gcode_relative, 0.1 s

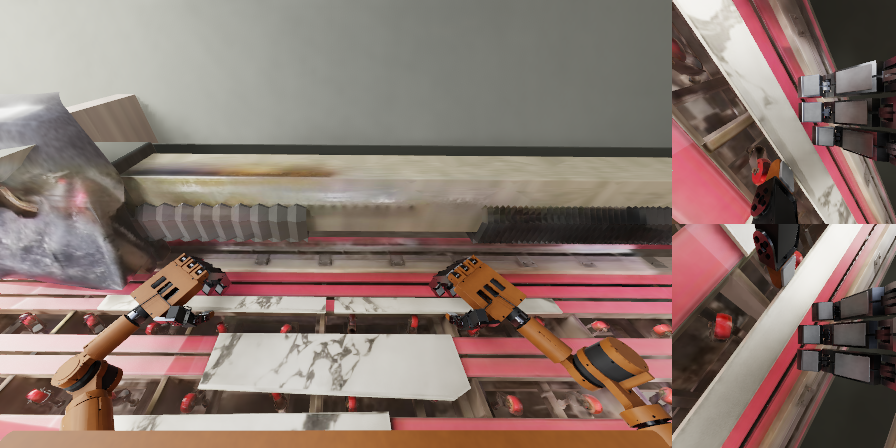R 482 -366 52, 4 0 -100, -95 30 -4, 33, tips -132 -51 134, -153 -109 124, -111 -122 125, -84 -143 112. L 489 397 50, 5 -2 -100, 98 22 4, 33, tips -132 57 131, -148 118 120, -105 127 121, -77 148 112. Base. Camera 84 1 716, 77 -1 -63, 0 -100 1

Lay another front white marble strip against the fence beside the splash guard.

T1 G91 G1 X17.0 Y0.7 Z-2.2 A0.0 B0.0 C0.0 S32.3
T2 G91 G1 X18.1 Y0.6 Z-3.4 A0.0 B0.0 C0.0 S31.4
